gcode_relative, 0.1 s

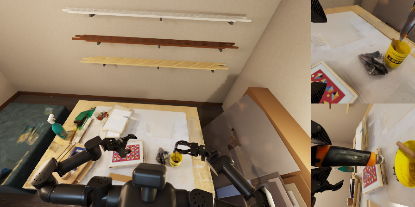R 368 -191 291, 32 87 -38, -95 31 -10, 43. L 386 144 243, 39 -63 -67, -62 37 -70, 105. Camera -122 -14 1241, 70 1 -71, 5 -100 4

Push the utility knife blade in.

T1 G91 G1 X-1.5 Y-1.1 Z-7.1 A0.0 B0.0 C0.0 S0.0
T2 G91 G1 X0.0 Y0.0 Z0.0 A0.0 B0.0 C0.0 S105.0
